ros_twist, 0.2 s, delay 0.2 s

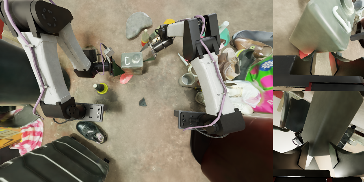R 361 12 157, -37 83 -42, -73 -54 -41, 56. L 266 141 143, 31 -85 -41, -65 -51 57, 36. Camera 67 5 741, 11 5 -99, 7 -100 -4

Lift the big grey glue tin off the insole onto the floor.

right_twist: {linear: {x: -0.005, y: -0.008, z: 0.026}, angular: {x: -0.03, y: 0.03, z: 0.00}}
right_gripper: {position: 0.051}
left_twist: {linear: {x: -0.009, y: -0.003, z: 0.030}, angular: {x: -0.01, y: 0.05, z: -0.02}}
left_gripper: {position: 0.034}
